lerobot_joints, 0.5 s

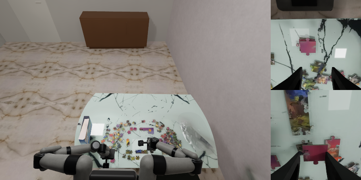R joints -39 72 -71 -127 -10 46 -49, 314 -234 52, 0 0 -100, 100 -3 0, 36. L joints -46 67 -83 -135 -60 -21 -65, 228 104 81, 2 0 -100, 1 100 0, 41. Camera -105 -69 1245, 67 -2 -74, 0 -100 3
{"right_j1.pos": -39.2, "right_j2.pos": 71.9, "right_j3.pos": -70.9, "right_j4.pos": -126.5, "right_j5.pos": -10.0, "right_j6.pos": 45.9, "right_j7.pos": -48.5, "right_grip.pos": 40, "left_j1.pos": -45.8, "left_j2.pos": 67.1, "left_j3.pos": -82.6, "left_j4.pos": -134.5, "left_j5.pos": -60.4, "left_j6.pos": -20.6, "left_j7.pos": -65.0, "left_grip.pos": 46}

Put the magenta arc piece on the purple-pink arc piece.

{"right_j1.pos": -36.1, "right_j2.pos": 89.7, "right_j3.pos": -81.3, "right_j4.pos": -132.3, "right_j5.pos": -17.1, "right_j6.pos": 32.3, "right_j7.pos": -37.4, "right_grip.pos": 34, "left_j1.pos": -49.8, "left_j2.pos": 66.7, "left_j3.pos": -85.7, "left_j4.pos": -133.8, "left_j5.pos": -59.4, "left_j6.pos": -19.7, "left_j7.pos": -63.8, "left_grip.pos": 46}
